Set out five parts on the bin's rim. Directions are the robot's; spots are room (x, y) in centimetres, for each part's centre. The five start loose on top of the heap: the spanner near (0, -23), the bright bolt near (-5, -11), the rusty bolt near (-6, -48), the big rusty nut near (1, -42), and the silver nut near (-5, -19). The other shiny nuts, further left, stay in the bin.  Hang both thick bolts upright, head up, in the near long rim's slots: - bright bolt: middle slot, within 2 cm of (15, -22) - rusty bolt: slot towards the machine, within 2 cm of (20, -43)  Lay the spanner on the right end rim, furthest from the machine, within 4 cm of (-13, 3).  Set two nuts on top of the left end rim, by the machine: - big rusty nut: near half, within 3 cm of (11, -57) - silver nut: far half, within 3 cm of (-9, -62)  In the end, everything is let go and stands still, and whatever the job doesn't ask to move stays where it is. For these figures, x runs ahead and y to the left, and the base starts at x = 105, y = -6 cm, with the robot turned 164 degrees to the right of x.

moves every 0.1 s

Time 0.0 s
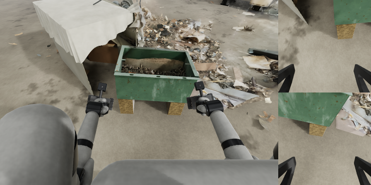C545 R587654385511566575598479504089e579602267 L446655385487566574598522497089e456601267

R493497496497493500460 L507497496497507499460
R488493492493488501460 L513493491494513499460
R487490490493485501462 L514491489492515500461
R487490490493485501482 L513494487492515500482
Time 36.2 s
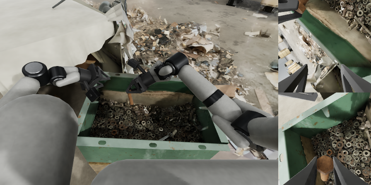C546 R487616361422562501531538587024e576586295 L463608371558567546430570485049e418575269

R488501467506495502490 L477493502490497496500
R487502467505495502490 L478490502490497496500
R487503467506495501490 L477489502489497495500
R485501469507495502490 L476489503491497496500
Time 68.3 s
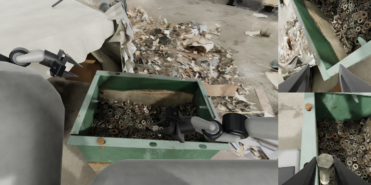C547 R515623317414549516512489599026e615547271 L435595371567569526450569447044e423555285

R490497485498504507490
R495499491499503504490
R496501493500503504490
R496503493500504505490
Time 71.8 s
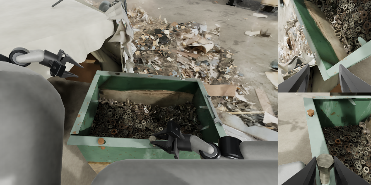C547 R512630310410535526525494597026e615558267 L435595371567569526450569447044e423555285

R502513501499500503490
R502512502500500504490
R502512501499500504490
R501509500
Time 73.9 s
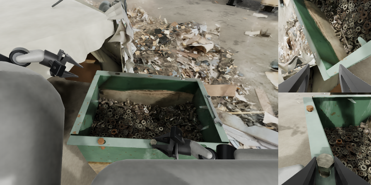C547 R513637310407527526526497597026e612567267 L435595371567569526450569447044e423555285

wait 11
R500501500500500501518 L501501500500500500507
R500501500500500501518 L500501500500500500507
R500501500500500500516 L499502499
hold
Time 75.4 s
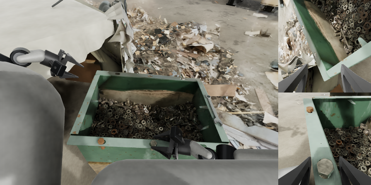C547 R513637310407526526526497597042e612567267 L436595371567569526450569447050e422555285

hold
hold
hold
R504487501499500499500 L509511496497493501500
R507473502499501498500 L519521492493486502500
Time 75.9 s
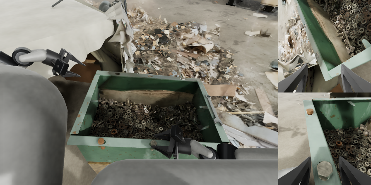C547 R513633311407526526526497597042e613564266 L439594372567568530454569444050e419556280

R519472507498503495500 L518531485490485505500e471499452
R530483509496505491500 L513535482489487505500
R533490510495505490500 L510526487492489504500
R531488509496505491500 L510519491494490503500
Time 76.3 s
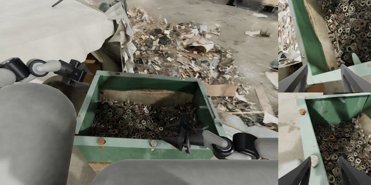C547 R524625315412537530531498595042e618549264 L446604367558575532463559428050e411553267

R532488508495505491500 L512517492494490503500
R534488508495505490500 L513519491494490502500
R522493506497503493500 L508512493496494501500
R520492505497503494500 L507512494496494501500
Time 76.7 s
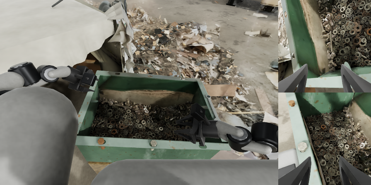C547 R535621318419549532537499593042e619536259 L450610364551579533471553420050e410550264

R525491505495505493500 L509515495495490501500
R534486510496506491500 L515518492494490501500
R523492507497504493500 L508513494496494501500
R521492506497503494500 L506512495496494501500
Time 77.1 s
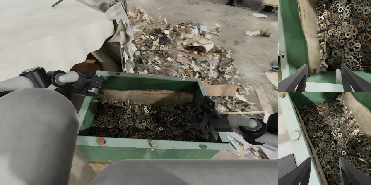C547 R546618320426559534542501591042e619527255 L454616362546582534480546414050e409549263

R525489507496504493500 L507515495495491502500
R534486511496506490500 L511519492494490501500
R522490508498504493500 L507513495497494500500
R505495502 L507518495495491501500
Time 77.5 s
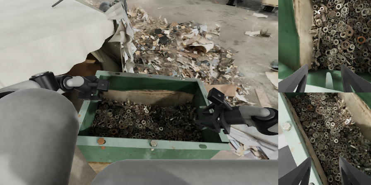C547 R556614324435567536547499588042e618521251 L456621360540585533488541409050e410550262

R498500498 L509526492493486502500
R497501498 L513533488491486502500
R498501499 L509533490492486502500
L507533491492485502500
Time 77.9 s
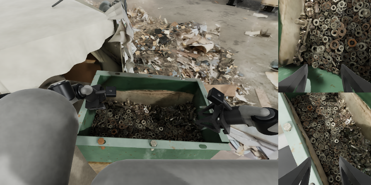C547 R555614323435567535547500588042e618521250 L458634356528591530510528405050e412558264

L508534490491485502500
L509534490491485502500
L507534491491484502500
L507534491491484502500
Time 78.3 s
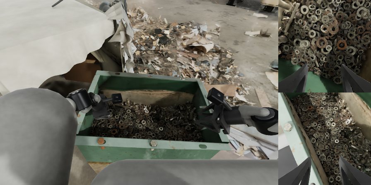C547 R555614323435567535547500588042e618521250 L460648352518596523532517407050e417569266

L508534491491484502500
L508532492492486502500
L507527494494488501500
L506521496496491501500
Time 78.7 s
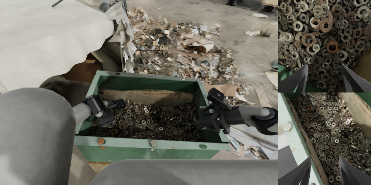C547 R555614323435567535547500588042e618521250 L462660348512598515549507413050e424578269

L504512498498495501500
L503510498498496501500
L501511498497495501500
L502512497497495501500
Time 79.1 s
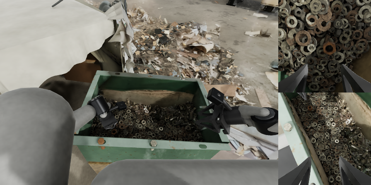C547 R555614323435567535547500588042e618521250 L462664347510599512555505417050e427582271

L503510498498496501500e509512500
L503509499499497501500
L503510497497496500500
L502509497497496500500
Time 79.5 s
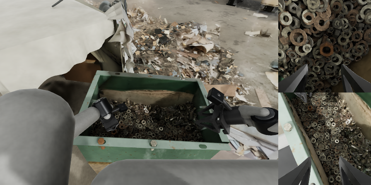C547 R555614323435567535547500588042e618521251 L463667346508599510558504419050e429585271

L502507499498497500500
L502504500
L500503501
hold
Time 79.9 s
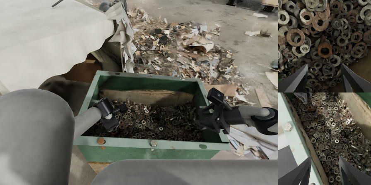C547 R555614323435567535547500588042e618521251 L463669345507599508560502420050e431586271

hold
hold
hold
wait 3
L500514500500499499500
